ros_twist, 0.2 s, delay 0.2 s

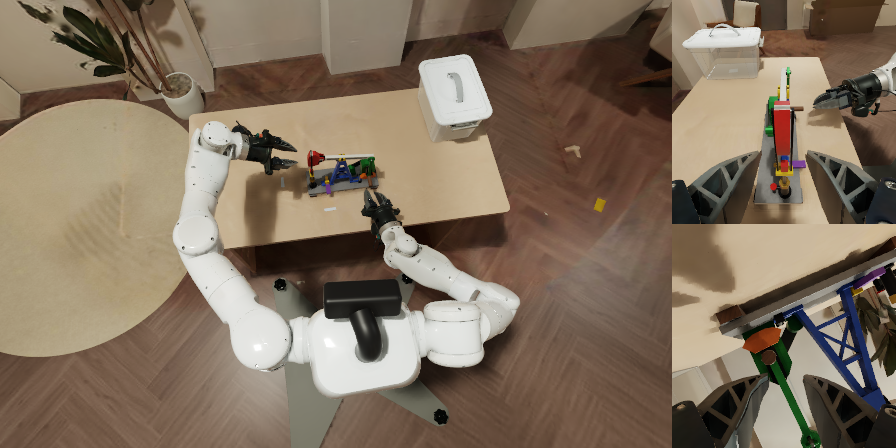R 499 -101 90, 93 26 -24, -13 89 44, 36. L 565 160 249, 7 -83 -55, -100 -9 0, 36. Camera -32 48 1280, 33 -1 -94, -5 -100 0

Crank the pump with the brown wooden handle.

right_twist: {linear: {x: 0.015, y: -0.016, z: -0.012}, angular: {x: 0.13, y: -0.01, z: -0.13}}
right_gripper: {position: 0.035}
left_twist: {linear: {x: 0.000, y: 0.000, z: 0.000}, angular: {x: 0.00, y: 0.00, z: 0.00}}
left_gripper: {position: 0.037}
